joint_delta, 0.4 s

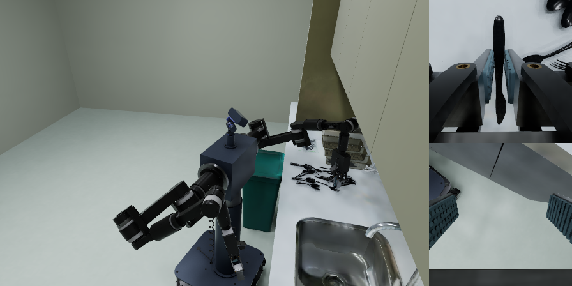R joints 42 -16 -121 98 115 -24, 344 -493 63, 27 2 -96, 63 -76 16, 84. L joints -25 79 -40 83 -110 -77, 576 246 77, 7 6 -100, -73 68 -1, 11. Torso joints 97. Base. Head 47 35. Camera 631 -1167 1005, -44 76 -47, 86 50 0

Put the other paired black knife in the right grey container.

L500485490501496519498 B500500500
